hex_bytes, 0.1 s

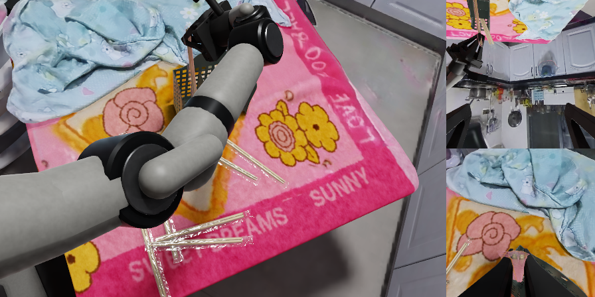R 12 547 523, -61 70 36, 52 2 85, 10. L -250 337 492, 65 62 44, -55 -1 84, 89. Camera 788, 13 88 46, 99 -15 0

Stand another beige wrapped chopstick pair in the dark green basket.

7718108647F68007F4E8E80080080080080080002A
